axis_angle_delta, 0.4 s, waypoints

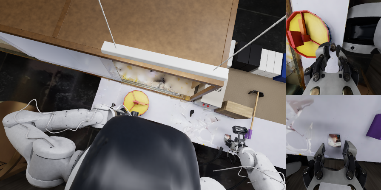R 219 -555 10, 34 3 -94, 10 -99 0, 59. L 194 97 67, 14 -46 -88, -99 -7 -12, 18. Camera 183 0 1027, 17 4 -98, 25 -97 0

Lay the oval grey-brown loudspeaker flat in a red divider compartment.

right position: 0.1 0.0 0.0; rotation: -0.53 0.20 -0.82 0.3; gripper: 5.9
left position: 4.6 -5.5 3.0; rotation: -0.04 0.04 1.00 29.6; gripper: 0.0
